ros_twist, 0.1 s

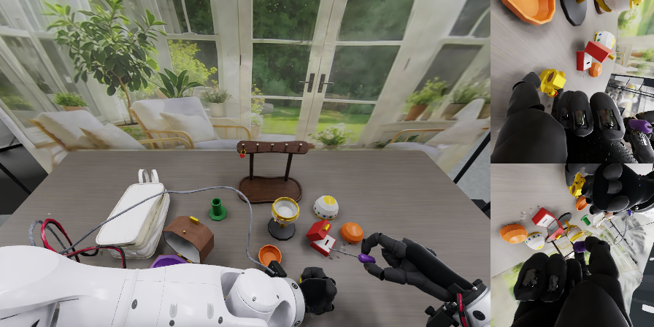R 361 -257 168, 12 93 -36, -99 12 -3, 14, tips -12 -138 204, -2 -152 194, -10 -118 108, 4 -115 107, 15 -113 96. L 351 -161 28, 49 2 -87, 4 -100 0, 40, tips -23 134 199, -9 171 190, -8 128 111, 4 125 96, 20 119 86. Camera 167 -8 616, 73 1 -68, 2 -100 0

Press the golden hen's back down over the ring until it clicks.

right_twist: {linear: {x: 0.000, y: 0.000, z: 0.000}, angular: {x: 0.00, y: 0.00, z: 0.00}}
right_gripper: {position: 0.000}
right_thumb: {thumb_x: 0.000, thumb_y: 0.000, thumb_z: 0.000}
right_index: {index_x: 0.000, index_y: 0.000, index_z: 0.000}
right_middle: {middle_x: 0.000, middle_y: 0.000, middle_z: 0.000}
right_ring: {ring_x: 0.000, ring_y: 0.000, ring_z: 0.000}
right_little: {little_x: 0.000, little_y: 0.000, little_z: 0.000}
left_twist: {linear: {x: 0.000, y: 0.000, z: 0.000}, angular: {x: -0.03, y: 0.61, z: -0.02}}
left_gripper: {position: 0.043}
left_thumb: {thumb_x: 0.000, thumb_y: 0.000, thumb_z: 0.000}
left_index: {index_x: 0.000, index_y: 0.000, index_z: 0.000}
left_middle: {middle_x: 0.000, middle_y: 0.000, middle_z: 0.000}
left_ring: {ring_x: 0.000, ring_y: 0.000, ring_z: 0.000}
left_little: {little_x: 0.000, little_y: 0.000, little_z: 0.000}
